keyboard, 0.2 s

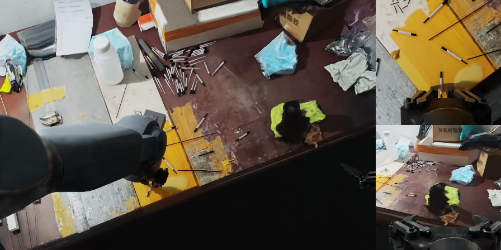R 371 804 293, -50 59 64, 80 2 60, 103. L -90 931 250, 0 100 0, 96 0 -29, 16. Camera 944, 0 92 40, 100 0 0

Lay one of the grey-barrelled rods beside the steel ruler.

L> x16
